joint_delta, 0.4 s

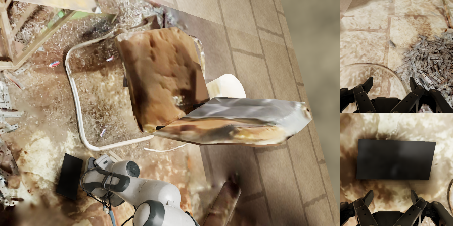R joints -22 9 -16 -161 7 170 -108, 280 -663 29, 0 -2 -100, 89 -45 1, 89. L joints 8 -64 3 -162 -1 127 10, 349 475 404, 49 2 -87, 1 -100 -2, 89. Camera 324 166 1376, 10 -74 -67, -26 -67 70

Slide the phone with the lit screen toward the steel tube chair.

R446513560497519511487500
